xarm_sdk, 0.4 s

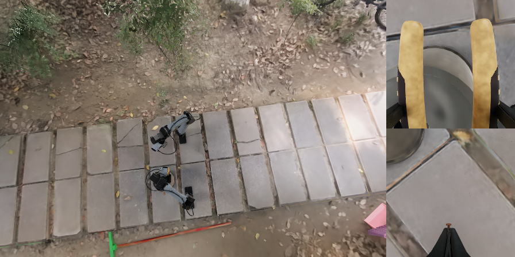R 204 -164 232, 32 36 -88, 78 -63 2, 2. L 180 88 211, -6 -33 -94, -99 15 1, 70. Camera -56 144 1891, -3 -26 -97, -99 13 0
right.set_servo_cartesian([203.7, -164.4, 231.9, 178.4, -28.8, 51.9])
right.set_gripper_position(14)
left.set_servo_cartesian([180.3, 88.4, 211.2, 179.3, -19.4, -98.4])
left.set_gripper_position(607)

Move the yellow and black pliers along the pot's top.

right.set_servo_cartesian([203.7, -164.4, 231.9, 178.4, -28.9, 52.0])
right.set_gripper_position(0)
left.set_servo_cartesian([183.0, 86.5, 218.5, 181.6, -20.0, -99.2])
left.set_gripper_position(256)
